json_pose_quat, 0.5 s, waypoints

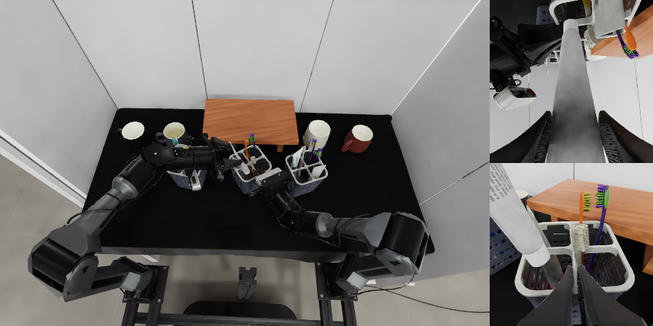R 295 -54 142, 84 43 -33, 46 -89 0, 3. L 281 25 271, 32 -84 -44, 94 35 3, 45. Camera -95 10 883, 50 -2 -87, -1 -100 2
{"right": {"position": [0.295, -0.054, 0.142], "rotation": [0.136, -0.792, -0.193, -0.564], "gripper": 0.003}, "left": {"position": [0.281, 0.025, 0.271], "rotation": [0.442, 0.490, 0.691, -0.295], "gripper": 0.045}}

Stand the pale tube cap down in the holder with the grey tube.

{"right": {"position": [0.294, -0.054, 0.136], "rotation": [0.133, -0.799, -0.195, -0.554]}, "left": {"position": [0.287, 0.006, 0.209], "rotation": [0.435, 0.501, 0.697, -0.272], "gripper": 0.000}}
